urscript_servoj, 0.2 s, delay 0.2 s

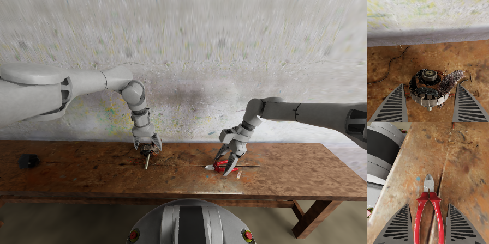R joints 6 -46 -96 -73 21 -6 67, 394 -162 23, -8 36 -93, 98 22 0, 91. L joints -21 30 107 -52 -143 64 40, 471 213 75, 12 -1 -99, -7 -100 0, 119. Base. Camera -121 21 613, 84 1 -54, 0 -100 -1
servoj([0.1064, -0.8080, -1.6775, -1.2668, 0.3599, -0.1098, 1.1729]) # right
rq_move(62) # right
servoj([-0.3743, 0.5227, 1.8743, -0.9119, -2.4892, 1.1230, 0.7033]) # left
rq_move(2) # left
set_base([0.000, 0.000, 0.0000])

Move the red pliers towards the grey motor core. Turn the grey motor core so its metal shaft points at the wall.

servoj([0.1069, -0.8078, -1.6788, -1.2663, 0.3612, -0.1091, 1.1718]) # right
rq_move(148) # right
servoj([-0.3729, 0.5227, 1.8746, -0.9128, -2.4870, 1.1212, 0.7033]) # left
rq_move(87) # left
